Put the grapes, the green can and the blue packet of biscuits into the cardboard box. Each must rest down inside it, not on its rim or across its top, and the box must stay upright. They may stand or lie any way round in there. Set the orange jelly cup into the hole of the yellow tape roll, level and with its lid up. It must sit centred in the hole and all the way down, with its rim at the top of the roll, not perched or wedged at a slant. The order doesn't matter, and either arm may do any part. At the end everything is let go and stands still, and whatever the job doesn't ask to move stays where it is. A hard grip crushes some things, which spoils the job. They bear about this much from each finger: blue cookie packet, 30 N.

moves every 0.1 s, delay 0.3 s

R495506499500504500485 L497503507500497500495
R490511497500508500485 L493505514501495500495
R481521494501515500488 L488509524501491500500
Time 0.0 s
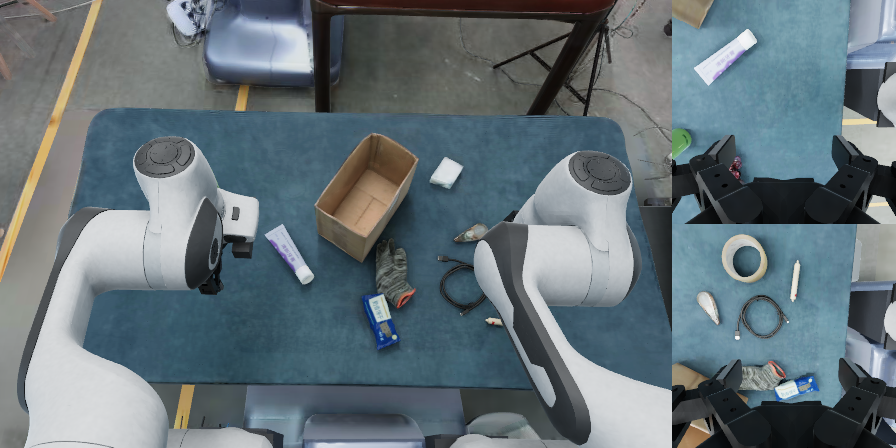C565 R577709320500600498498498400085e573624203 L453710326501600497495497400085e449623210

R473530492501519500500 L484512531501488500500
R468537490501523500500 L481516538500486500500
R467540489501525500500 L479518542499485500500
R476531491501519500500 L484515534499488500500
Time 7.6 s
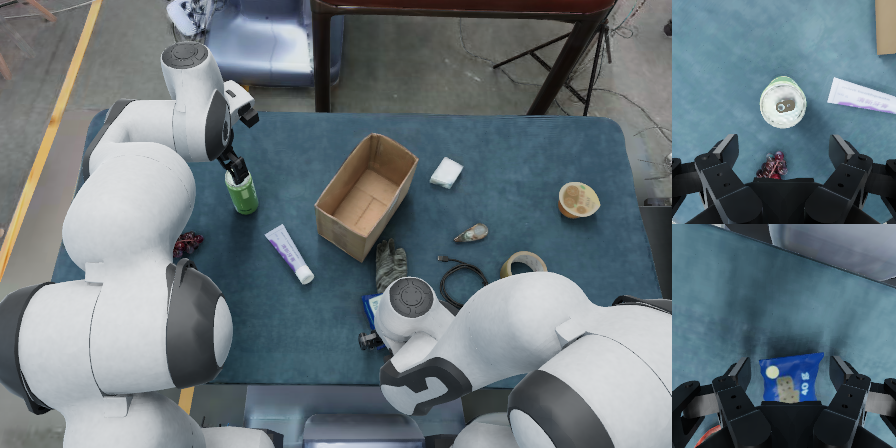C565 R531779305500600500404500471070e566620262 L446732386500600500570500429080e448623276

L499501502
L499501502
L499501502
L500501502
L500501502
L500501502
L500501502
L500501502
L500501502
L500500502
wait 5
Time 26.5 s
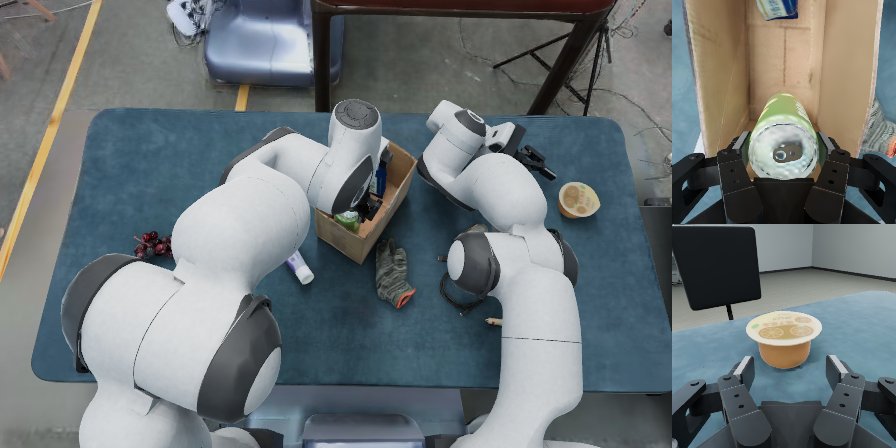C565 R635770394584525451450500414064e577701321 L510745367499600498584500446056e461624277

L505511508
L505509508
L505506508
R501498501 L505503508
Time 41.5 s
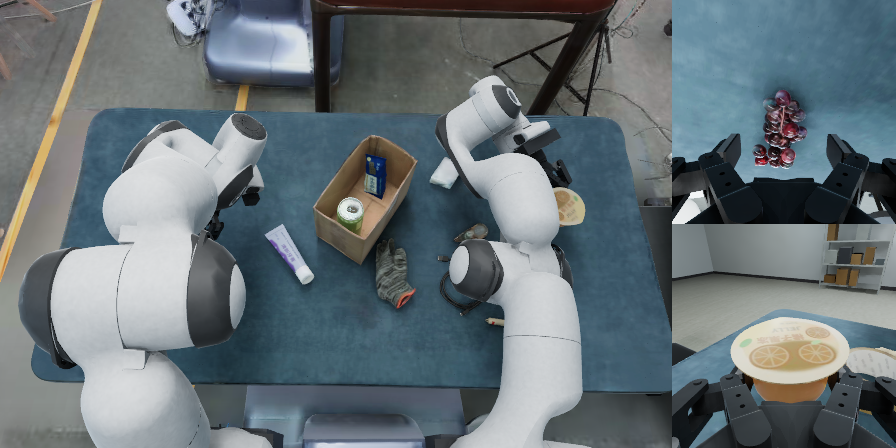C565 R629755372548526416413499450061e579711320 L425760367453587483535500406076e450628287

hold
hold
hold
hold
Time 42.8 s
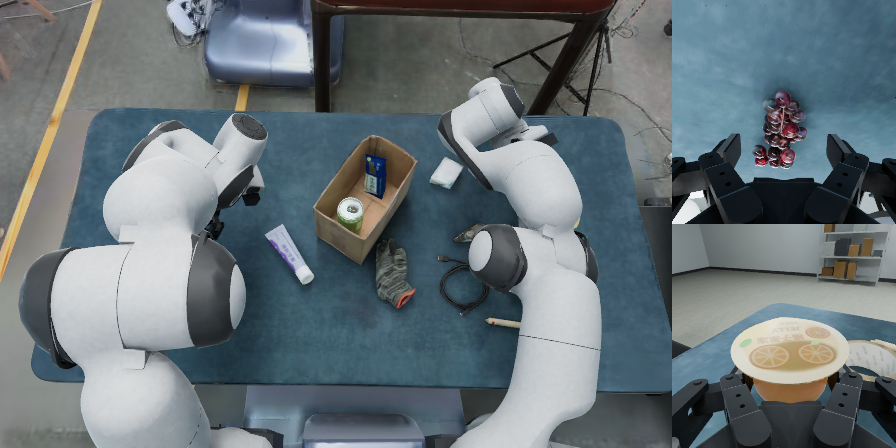C565 R627754370545532417411503454061e586692319 L426760367453587483535500406076e450628287

R468520428490494498490 L495510498
R477513449495495498490 L495509498
R483502463500497499490 L494512498
R486495473503499499490 L492514498501499500500
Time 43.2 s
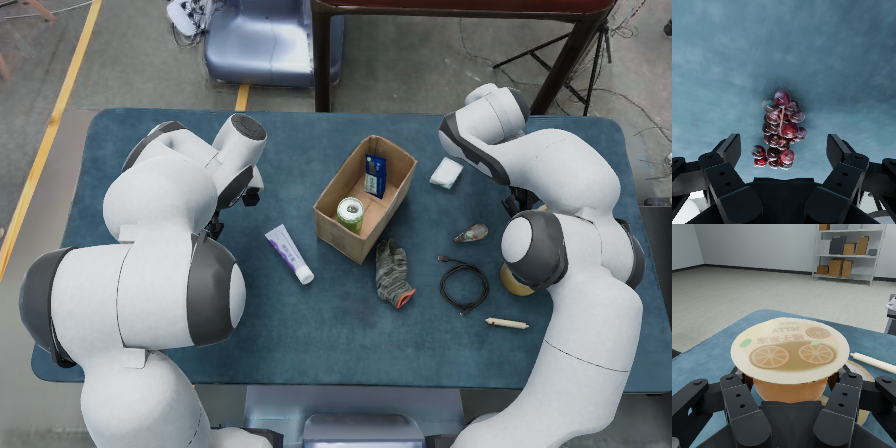C565 R618755355546527415412498452061e591674316 L425761367453586482535500406076e450628288

R488496480504500500490 L491517497
R489501484504500500490 L490518496
R490507489504500500490 L489520496
R491511493504500500490 L489520495
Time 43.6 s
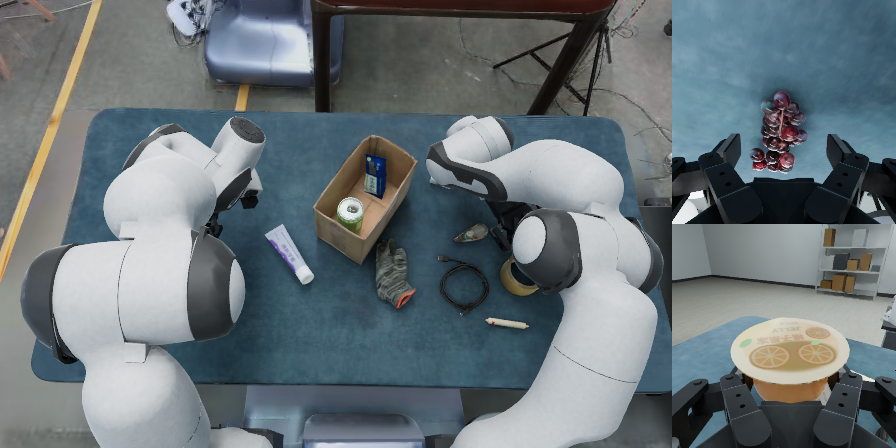C565 R614757344548523415413497450061e592667313 L424763366453586482536500407076e449630289

R492514497503500500490 L489520495
R493515500503500500490 L489520495
R493514502503501500490 L490519495
R494515504503501500490 L491517495
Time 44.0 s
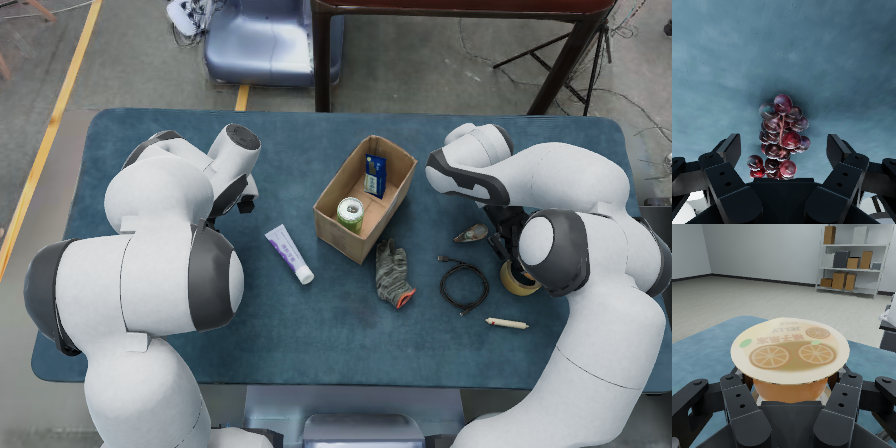C565 R613759341548524416414498450061e592665312 L421768365453586481536500407076e448631292

R494515504 L492515496
R494513505e499509504 L494510497
R495513504e499509504 L494509497
R495512504 L494509497
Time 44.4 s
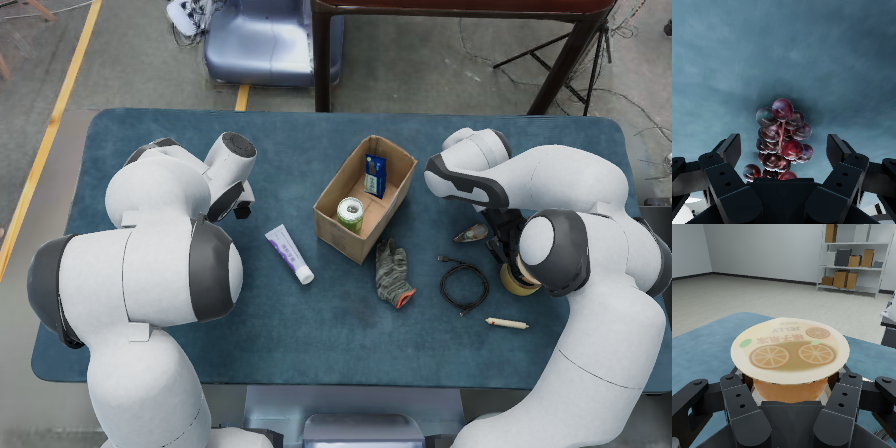C565 R612761340549525416414498449061e593665312 L419773364453586481536499407076e448633294

R495512504 L494510497
R494512505 L493511497
R493512505 L495509497
R493512505 L496506498
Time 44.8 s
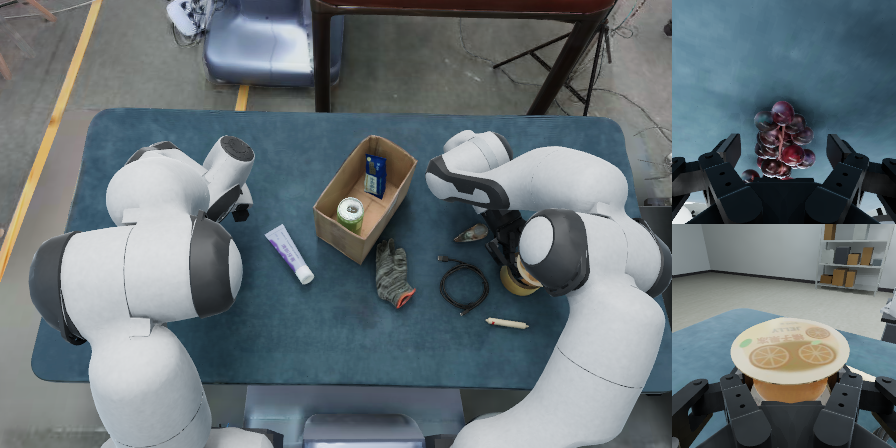C565 R613763339548526416414497450061e593666312 L418775364453586481536500407076e447634295

R493511505 L497504498
R493511505 L497502499
R493511505 L497502499
R494511505 L497502499
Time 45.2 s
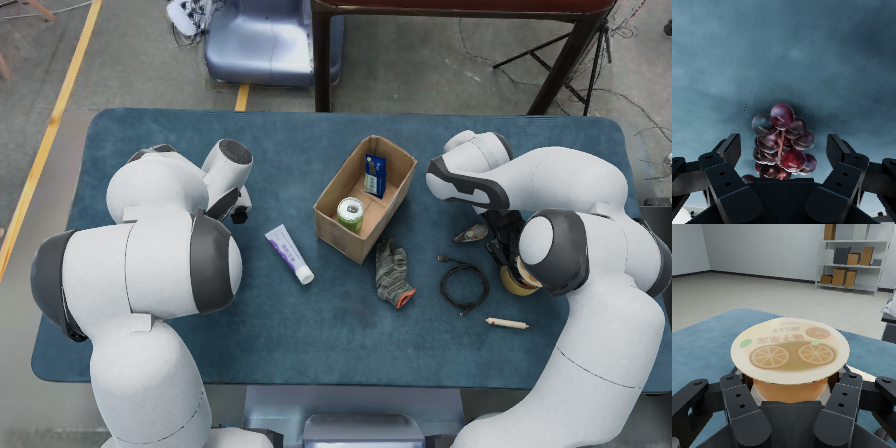C565 R613763339548526416414498450061e593666312 L417777364453586481536499407076e447635296

R494511505 L498502498
R495510505 L499502498
R497504504
R498499504
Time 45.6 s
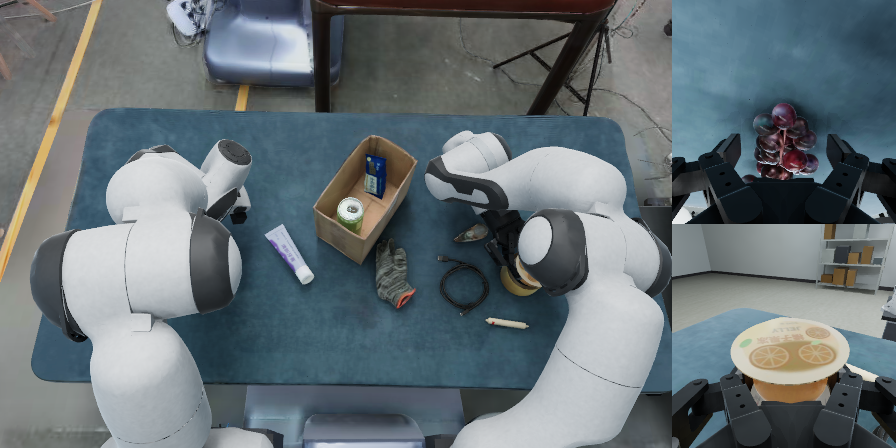C565 R612765340548526417414499450061e593666312 L416777364453587482536500407076e447635296

R499499504
R499499503
R499499502
hold
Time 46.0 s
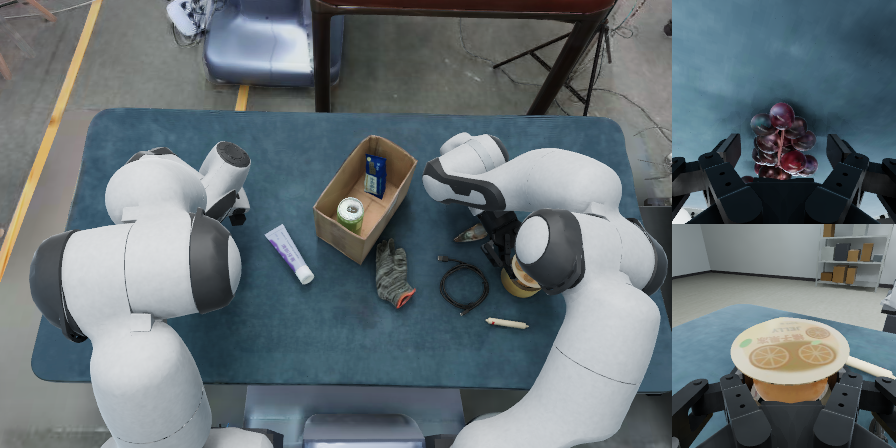C565 R612766340548526416413500450061e592668313 L416777363453587482536500407076e447635296

hold
hold
hold
R501499498
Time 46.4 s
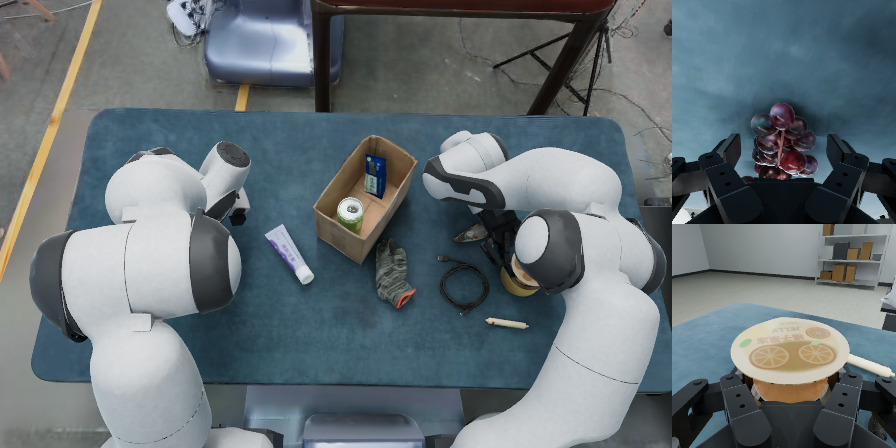C565 R611766341548527416413500450061e592668313 L416777363453587482536500407076e447635296

R501499498
R501499498
R501499498499500500524 L500499500499500500460
R501499499499500500524 L500499500499500500460
R501499499500500500524 L500499500499500500460
R501499499500500499517 L500499500499500500460
R502498500501500499508 L500499500499500500460
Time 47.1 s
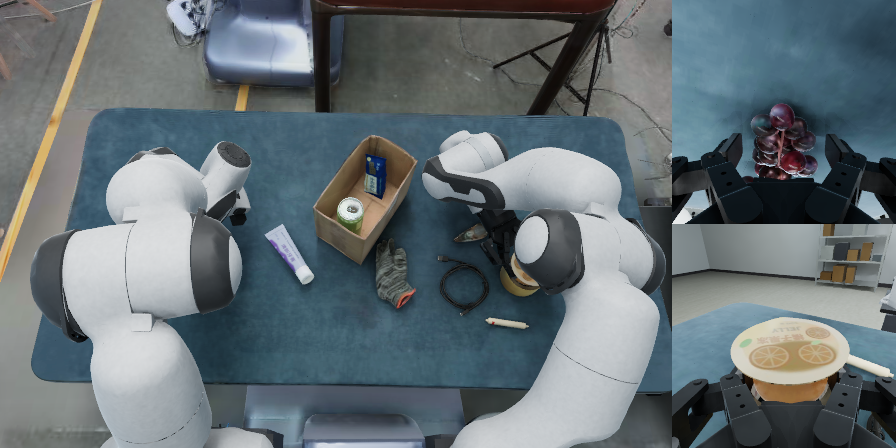C565 R611766341548526416413499450068e592668313 L416777363453587482536500407064e447635296

R502498501 L500500498499500500460
R502498501 L500501498499500500460
R502498501 L500501498499500500460
R502498501 L500501498499500500460
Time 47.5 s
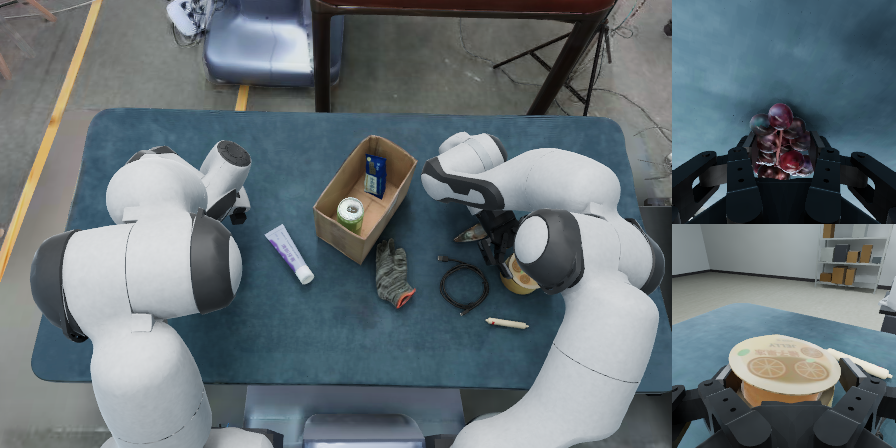C565 R611767341548526416413498450085e592669313 L416777364453587483536501407044e447635296

R502498501 L500501498
R501498501 L500501498
R501498500 L500501498
R501498500 L500501498
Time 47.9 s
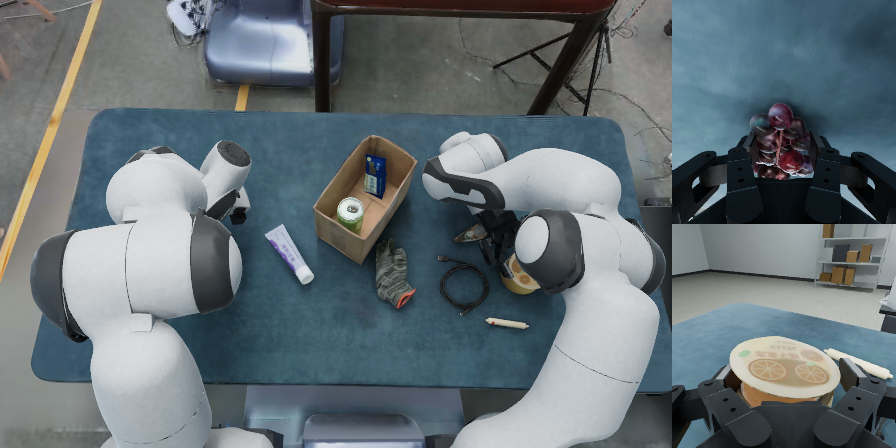C565 R611767341547526416413499451085e593669313 L416777364453586482536501407044e447635296

R501498499503499501500 L501489499500499498490
R501499497506499503500 L501478499500498497490
R501500495509499506500 L506464501502495494490
R501500492512499507500 L510450504504493492490
R502499490512499508500 L512444505506492490490
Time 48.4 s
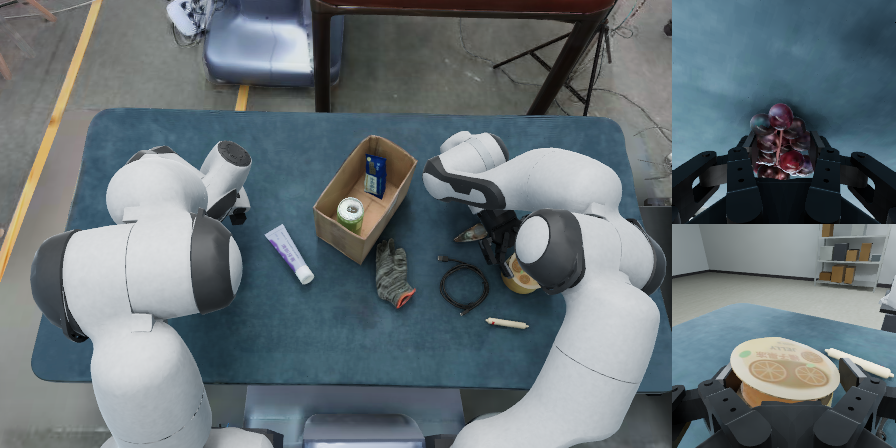C565 R611766341547528416413500451085e593667312 L416777363453586481537500407043e447634295

R501499487512500508500 L517442506507492490490
R500499486512500508500 L521444506507492489490
R499501485513500508500 L524447505507491489490
R497501485509500506500 L519461502505494491490
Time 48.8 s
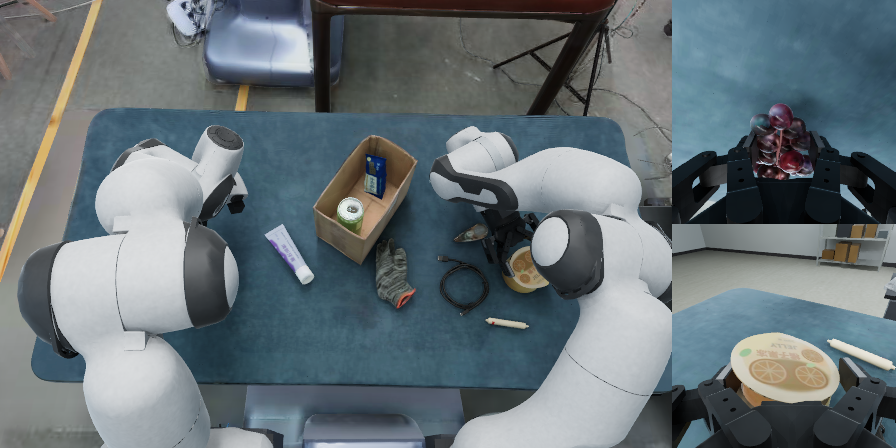C565 R612767341546540421414500450085e596661308 L419765365461590480544500410043e447630289

R495501487509501506500 L521463503505494492490
R494502489510501507500 L524464505506493491490
R492503492512501509500 L529461507507492490490
R493502492509502507500 L522466507506494492490
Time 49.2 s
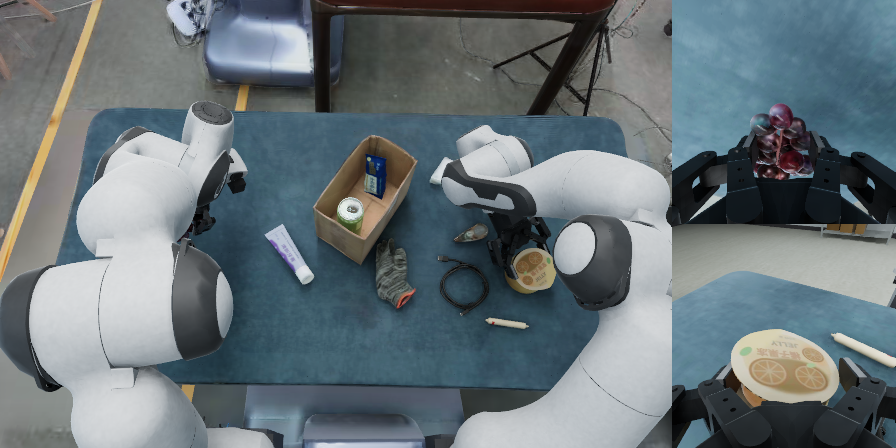C565 R613767340544551426414501449085e599653303 L426753367470594482551500414043e447625281

R493502492509502508500 L524464508506493492490
R492503494510501508500 L527463509507492492490
R491503495511501509500 L532461511508491491490
R492502494509501508500 L525467509507493494490
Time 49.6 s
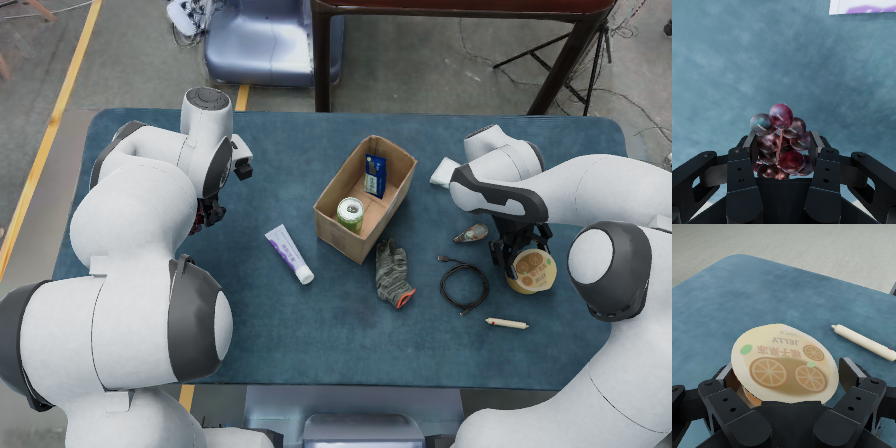C565 R613767340541561432414501449085e600647298 L434746368479597485557499418043e448622276

R492501494509501509500 L527467509507492494490
R491500495510501509500 L531467510507490493490
R491500496511500510500 L537465512508489492490
R492500495508500509500 L529470510507491494490
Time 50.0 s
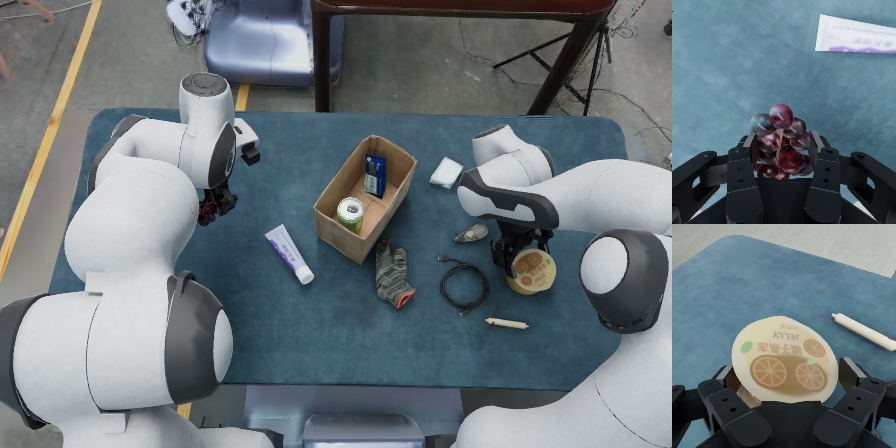C565 R612767342538570439414502450085e601642293 L442738371487599489562499422043e449621272

R491499497506500508500 L530470510508491494490
R489499500505500507500e492488489 L532469511508490494490
R486500504506500507500e492490491 L537467513509488493490
R488501503504500506500 L529472511508491495490
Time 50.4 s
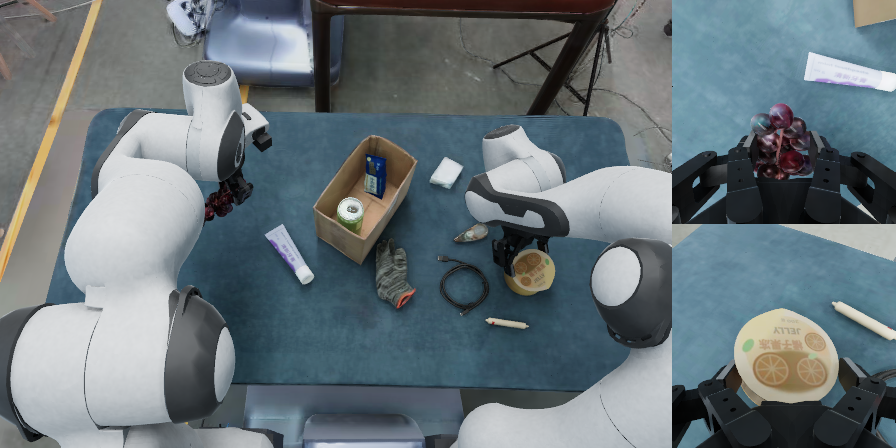C565 R611767343534577446413503450085e601638289 L452732374495600494568499426043e450620269

R488501505502499505500 L531472512509491494490
R486500508501499505500 L533472514510490494490
R483500512500499504500 L538470517511488493490
R484501512500500504500 L530475514510490495490
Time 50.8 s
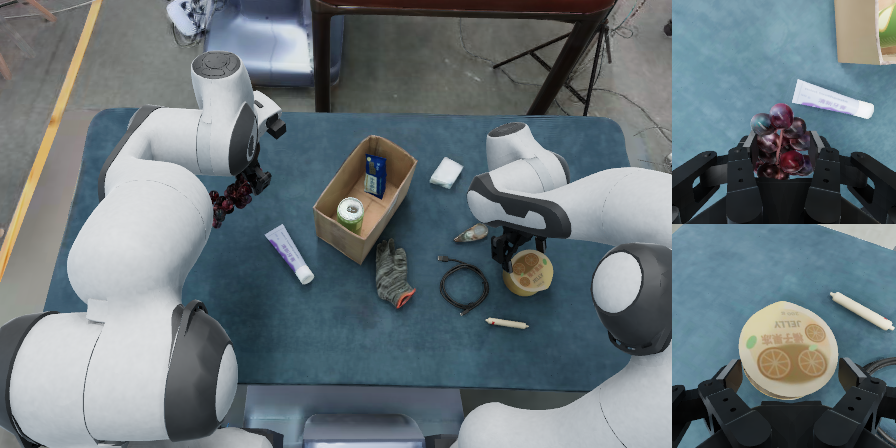C565 R610766345531581450413503450085e600637287 L461726376501600498573498432043e451619266

R486497510500500504500 L532474514510490494490
R489493506499500504500 L534474515511490494490
R491490504499500504500 L538472517512489493490
R493491502498500503500 L530476513510491495490
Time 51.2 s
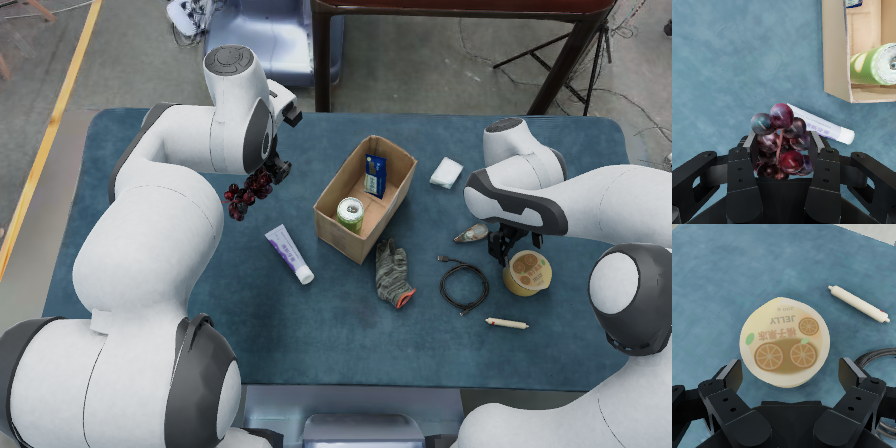C565 R607765348531582452414503450085e599636287 L472720379506600505579499438043e452618264

R493484496500500504500 L532475513510490495490
R492478490502500506500 L534475515511489494490
R492473486504500507500 L539473517512488494490
R494478485503500506500 L531477514510491495490
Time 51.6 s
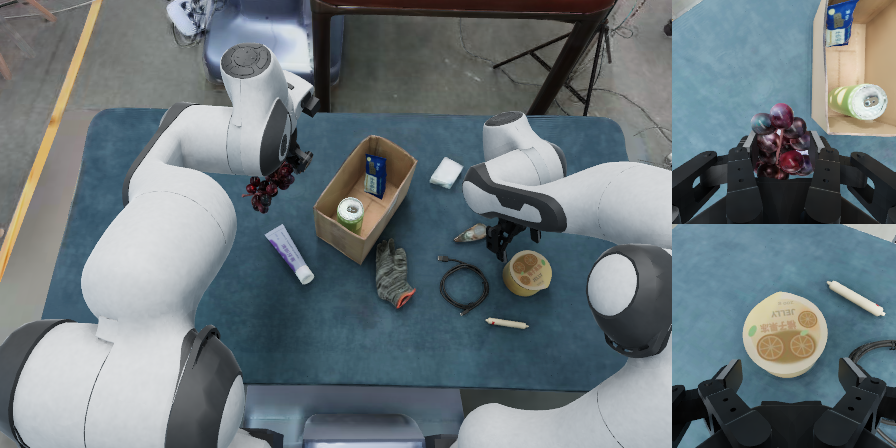C565 R606762350530583453414503450085e598635286 L482716382510599513583499444043e453618262

R495479482505499505500 L532477514510491495490
R493481480506499506500 L534477516511490495490
R492480477507499507500 L538476518513489495490
R494484480506499506500 L530479515511491496490
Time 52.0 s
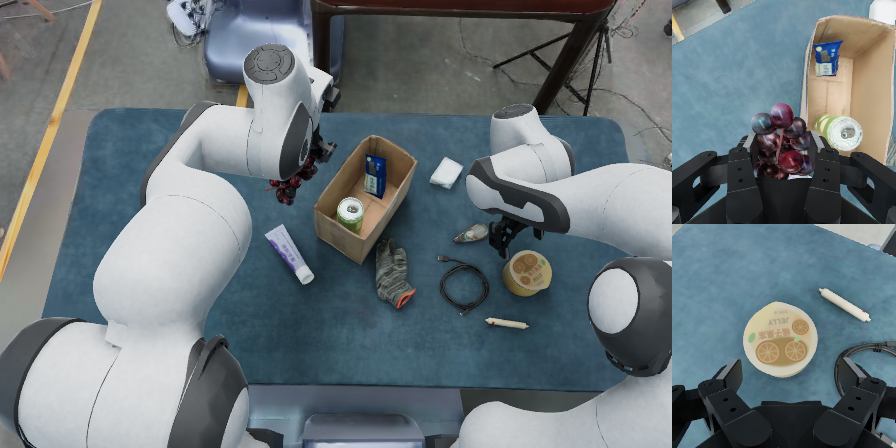C565 R605754348527585455413502450085e594630280 L493712385513597522587500451043e455618262

R496486481505499505500 L531481516511491497490
R495488483505499505500 L533482519511490497490
R494489484505499505500 L538482522512489496490
R495493488504499504500 L531486519510492497490
